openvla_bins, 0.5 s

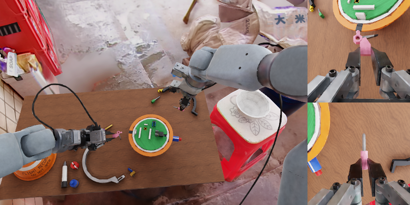R 123 27 909, -13 52 85, 44 -74 51, 9. L -164 135 831, 59 6 81, 15 97 -18, 14. Camera 1381, 0 -50 -87

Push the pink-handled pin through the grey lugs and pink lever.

116 126 112 129 91 65 0 151 113 108 170 111 182 0
